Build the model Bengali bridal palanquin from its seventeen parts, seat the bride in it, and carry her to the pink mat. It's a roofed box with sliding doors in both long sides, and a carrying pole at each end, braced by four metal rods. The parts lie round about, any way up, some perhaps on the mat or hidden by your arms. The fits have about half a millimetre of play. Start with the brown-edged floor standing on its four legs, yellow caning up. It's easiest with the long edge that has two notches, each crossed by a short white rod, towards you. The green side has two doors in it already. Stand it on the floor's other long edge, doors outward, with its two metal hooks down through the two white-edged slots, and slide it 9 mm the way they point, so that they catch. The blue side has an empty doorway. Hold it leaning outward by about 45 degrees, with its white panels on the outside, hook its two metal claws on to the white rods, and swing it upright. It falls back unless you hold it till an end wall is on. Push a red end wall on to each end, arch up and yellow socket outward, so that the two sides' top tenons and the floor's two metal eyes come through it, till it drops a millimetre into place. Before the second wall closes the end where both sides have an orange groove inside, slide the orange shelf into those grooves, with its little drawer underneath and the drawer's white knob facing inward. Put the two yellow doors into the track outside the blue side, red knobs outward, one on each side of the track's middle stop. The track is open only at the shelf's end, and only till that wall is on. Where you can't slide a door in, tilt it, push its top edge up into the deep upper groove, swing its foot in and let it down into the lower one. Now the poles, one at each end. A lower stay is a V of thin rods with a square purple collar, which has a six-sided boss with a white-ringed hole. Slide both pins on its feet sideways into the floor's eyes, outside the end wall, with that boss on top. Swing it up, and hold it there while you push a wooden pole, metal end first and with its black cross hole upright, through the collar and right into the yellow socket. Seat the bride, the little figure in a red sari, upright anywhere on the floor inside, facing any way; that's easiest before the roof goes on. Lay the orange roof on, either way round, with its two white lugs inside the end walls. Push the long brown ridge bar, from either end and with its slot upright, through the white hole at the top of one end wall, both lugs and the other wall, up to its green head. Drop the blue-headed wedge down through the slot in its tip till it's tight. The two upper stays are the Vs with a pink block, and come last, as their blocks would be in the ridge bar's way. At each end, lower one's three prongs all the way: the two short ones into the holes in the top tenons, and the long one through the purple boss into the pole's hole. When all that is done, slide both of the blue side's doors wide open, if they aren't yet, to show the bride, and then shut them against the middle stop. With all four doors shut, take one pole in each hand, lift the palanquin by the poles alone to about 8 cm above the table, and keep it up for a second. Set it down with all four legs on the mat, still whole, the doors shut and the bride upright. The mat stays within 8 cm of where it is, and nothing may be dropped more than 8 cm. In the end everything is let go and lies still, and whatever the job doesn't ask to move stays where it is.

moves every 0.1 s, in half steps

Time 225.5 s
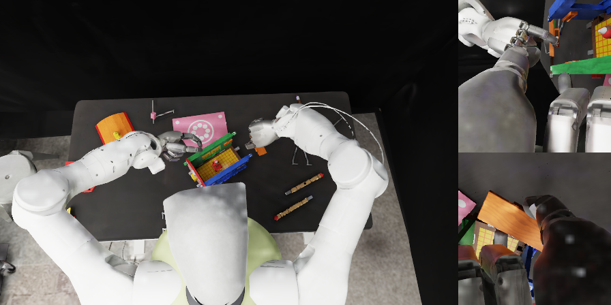C571 R532779360488595530598505521032e582683302 L480760345591533476490576564034e393686283

R477504504504488499490e463492514
R479502502505490497490
R480504500503490496490
R482502501502490498490
R482502501502492498490
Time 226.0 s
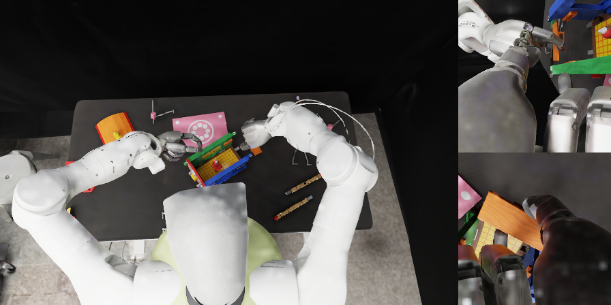C571 R526780361487594532595502531032e575682305 L480760345591533476490576564034e393686283

R484502501502492498490e474494508
R486504500502494498490e474492508
R488502500502494498490
R490502500502494498490
R492502501
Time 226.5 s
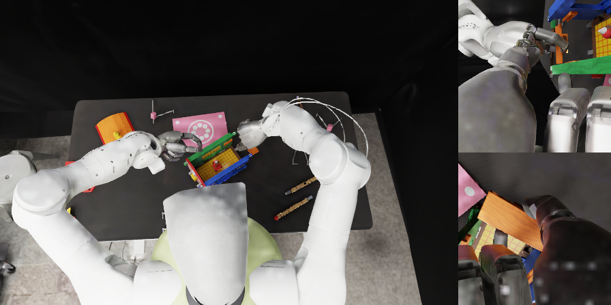C571 R523780361487593533593500536032e571681306 L480760345591533476490576564034e393686283

R492500499
R492498497
R492498497
R492500497500498498490e487492502
R494500497e486492501
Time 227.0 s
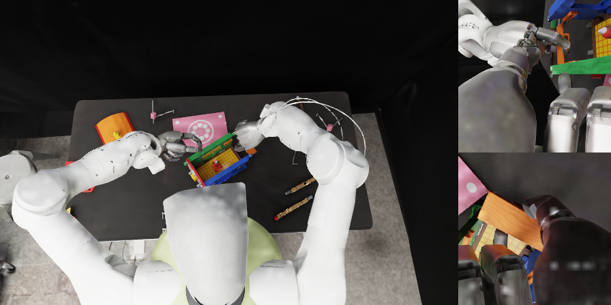C571 R521780360487593533593500536032e569680306 L480760345591533476490576564034e393686283

R492498497
R492498497
R494498497
R494498497
R494500497
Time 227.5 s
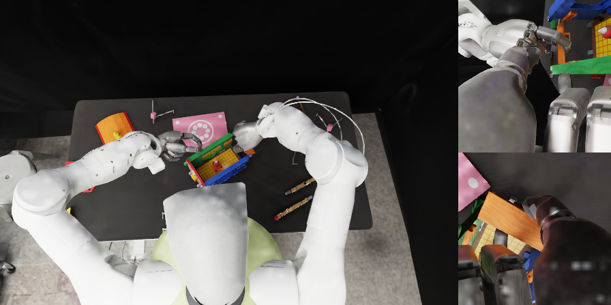C571 R520780359487594533593500537032e569679306 L480760345591533476490576564034e393686283

R494500497
R494498499
R494498499
hold
hold
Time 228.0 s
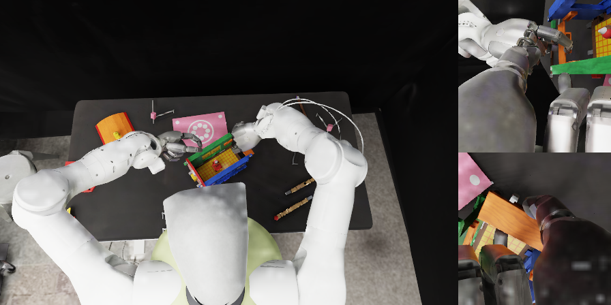C571 R518780359487594533593500537032e568679306 L480760345591533476490576564034e393686283

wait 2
R498500500503498496490
R494500497503498494490
R494500497
R496500497501498494490
R496500497501498492490
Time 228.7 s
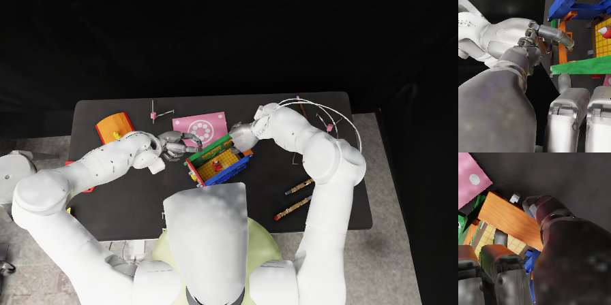C571 R517780358490593534592496538032e567678306 L480760345591533476490576564034e393686283

R496500497
hold
Re488494500
Re488494500
hold
